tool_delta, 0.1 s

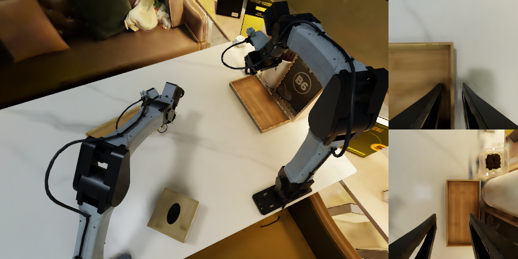R 215 537 544, -15 92 36, 91 -1 40, 54. L -154 690 445, -35 79 51, 83 0 56, 35. Camera 710, 0 88 48, 100 0 0

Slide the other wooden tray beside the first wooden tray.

R500500500500500500501 L497503499499499500465
